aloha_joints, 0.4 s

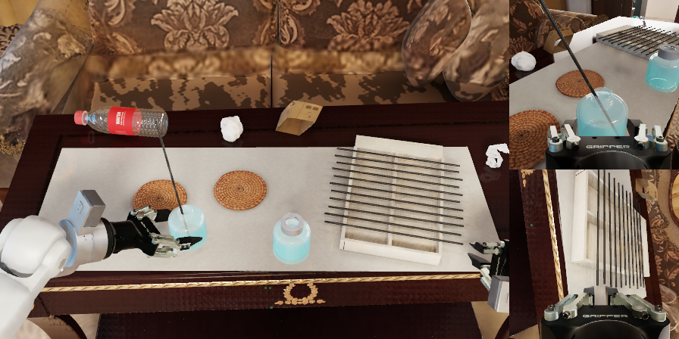R joints 3 8 -45 108 9 -21 -24, 595 -356 64, 78 14 -61, 62 -13 77, 15. L joints 6 -40 29 -77 -51 24 36, 673 143 34, 51 -70 -50, -81 -58 0, 68. Camera 8 -3 886, 69 2 -72, 1 -100 -2
[0.101, -0.704, 0.498, -1.347, -0.898, 0.415, 0.625, 0.66, 0.049, 0.136, -0.793, 1.887, 0.164, -0.372, -0.422, 0.15]

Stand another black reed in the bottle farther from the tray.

[0.101, -0.704, 0.498, -1.347, -0.898, 0.415, 0.625, 0.56, 0.044, 0.136, -0.794, 1.875, 0.177, -0.372, -0.417, 0.16]
